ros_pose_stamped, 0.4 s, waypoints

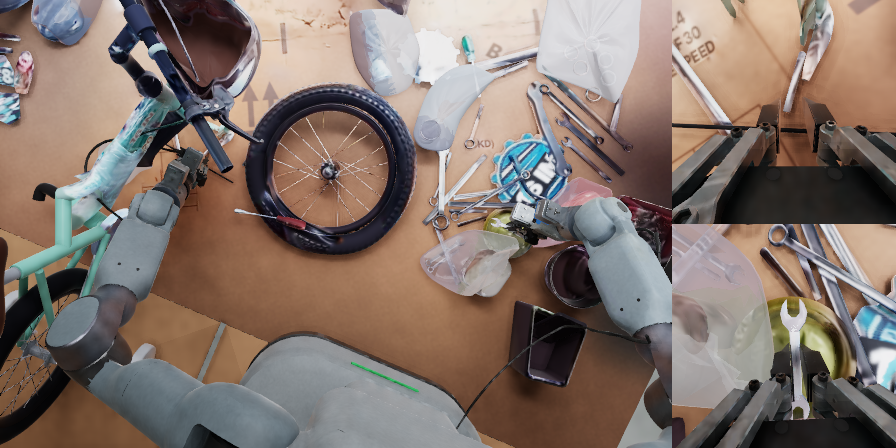R 478 -177 50, -11 28 -95, 99 4 -10, 9. L 347 626 23, 57 10 -81, -6 -98 -17, 20. Camera 265 207 1304, 4 2 -100, 38 -92 0
right_pose: {position: {x: 0.4779, y: -0.1769, z: 0.0499}, orientation: {x: -0.691, y: -0.707, z: -0.062, w: 0.137}}
right_gripper: {position: 0.0088}
left_pose: {position: {x: 0.3472, y: 0.6256, z: 0.0228}, orientation: {x: -0.951, y: 0.056, z: -0.296, w: 0.071}}
left_gripper: {position: 0.0198}

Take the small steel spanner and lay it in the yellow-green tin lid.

right_pose: {position: {x: 0.4775, y: -0.1791, z: 0.0270}, orientation: {x: -0.694, y: -0.705, z: -0.059, w: 0.137}}
right_gripper: {position: 0.0000}
left_pose: {position: {x: 0.3485, y: 0.6302, z: 0.0117}, orientation: {x: -0.951, y: 0.055, z: -0.296, w: 0.072}}
left_gripper: {position: 0.0195}
